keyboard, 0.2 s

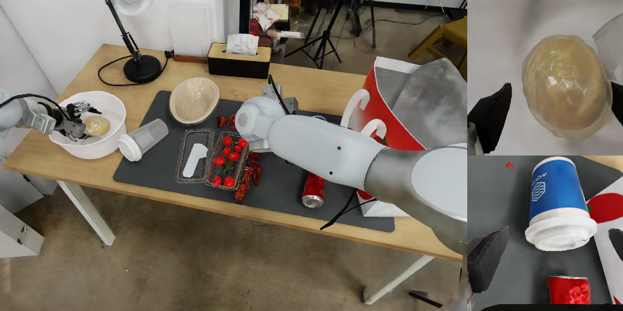R 201 647 557, 50 70 50, 86 -46 -22, 87. L -447 713 654, 36 76 54, -40 65 -65, 74. Camera 753, 0 80 59, 100 0 0

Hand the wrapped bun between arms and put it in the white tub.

R> x1 L> r3 s4 k1 e1 j4
